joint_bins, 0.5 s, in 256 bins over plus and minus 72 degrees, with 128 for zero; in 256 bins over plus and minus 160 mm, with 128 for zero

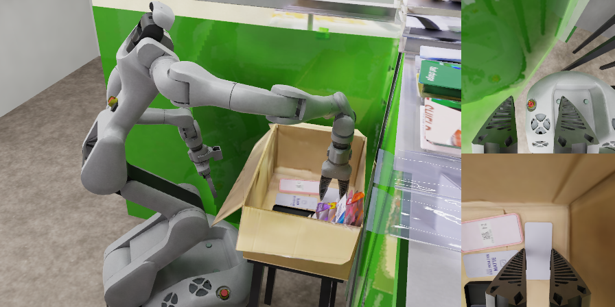R joints 36 -35 -109 -74 49 -61 41, 564 -236 -32, 0 0 -100, 85 -52 0, 64. L joints 93 -2 2 -124 1 66 2, 199 211 -258, 26 0 -97, 0 -100 0, 119. Base. Camera -104 -1378 1037, 20 80 -56, 97 -24 0

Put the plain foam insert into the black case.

141 118 115 106 114 141 140 132 128 128 128 128 128 128 128 252 128 128 128
